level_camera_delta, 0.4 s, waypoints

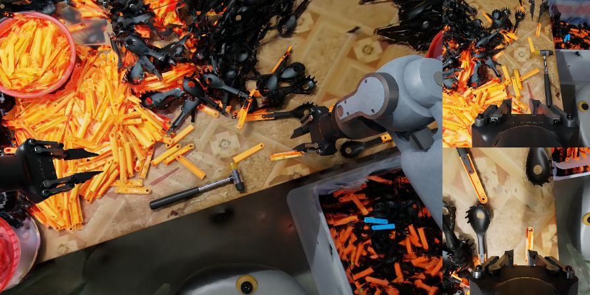R 155 692 127, -29 95 -4, 13 0 -99, 22. L -217 564 67, 54 82 19, 33 0 -94, 29. Camera 736, 0 99 17, 100 0 0

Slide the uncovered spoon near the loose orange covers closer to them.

R504484572502503485501 L499500501500500500501
